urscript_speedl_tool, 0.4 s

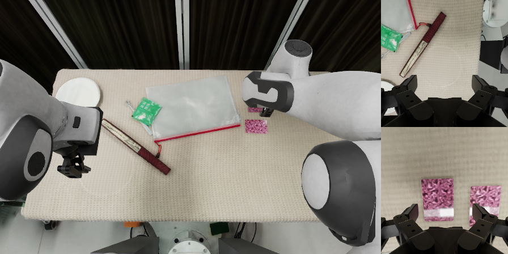R 280 819 411, 0 100 1, -5 1 -100, 85. L -248 566 154, 3 100 0, -1 0 -100, 85. Camera 864, 0 93 36, 100 0 0

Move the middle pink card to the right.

speedl(in_tool([0.002, -0.006, 0.026, 0.00, 0.00, 0.00]), a=5) # right
rq_move(1) # right
speedl(in_tool([0.000, 0.000, 0.000, 0.00, 0.00, 0.00]), a=5) # left
rq_move(0) # left
